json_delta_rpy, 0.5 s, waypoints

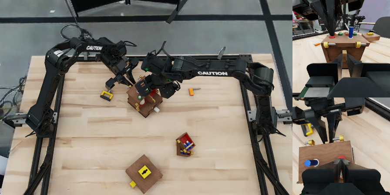R 178 17 124, 27 44 -86, 64 -74 -18, 0. L 189 82 73, -67 -70 -26, -72 69 1, 10. Camera -309 19 1022, 42 1 -91, -1 -100 -1

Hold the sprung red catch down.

{"right": {"position": {"x": -0.5, "y": -1.8, "z": 12.2}, "rotation": {"roll": -0.7, "pitch": 0.3, "yaw": 0.3}}, "left": {"position": {"x": 4.3, "y": 2.1, "z": 2.1}, "rotation": {"roll": -0.5, "pitch": 0.2, "yaw": 0.0}, "grip": 0.31}}
